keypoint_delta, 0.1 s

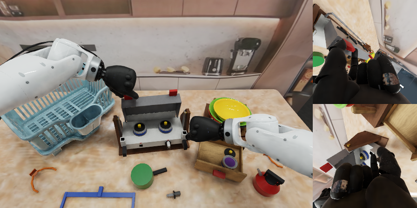R 151 563 377, 0 96 27, 91 11 -39, 19, tips -2 -138 182, -5 -161 182, -10 -140 106, 3 -137 95, 18 -130 87. L -110 428 469, -1 99 15, 99 0 11, 27, tips -5 135 182, -4 174 179, -15 141 92, 4 140 85, 17 139 82. Camera 692, -1 71 70, 100 1 0

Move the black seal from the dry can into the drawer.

R463497514504500504513499502t500500500i500500500 L500500500473500497527500503t499501500i500500500
